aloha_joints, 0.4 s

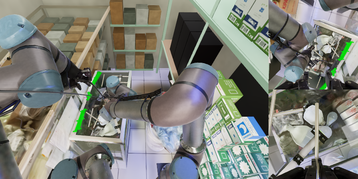R joints -37 -108 -113 -48 90 170, 424 76 52, -1 0 -100, 90 -44 0, 6. L joints -61 -47 -99 -108 73 11, 279 172 483, 37 -13 -92, -24 94 -24, 36. Camera -110 -31 894, 66 -2 -75, -2 -100 1
[-1.071, -0.817, -1.735, -1.888, 1.272, 0.186, 0.42, -0.649, -1.884, -1.981, -0.846, 1.571, 2.960, 0.07]

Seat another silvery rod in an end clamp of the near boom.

[-1.071, -0.817, -1.735, -1.888, 1.272, 0.186, 0.41, -0.577, -1.729, -2.204, -0.771, 1.575, 2.432, 0.00]
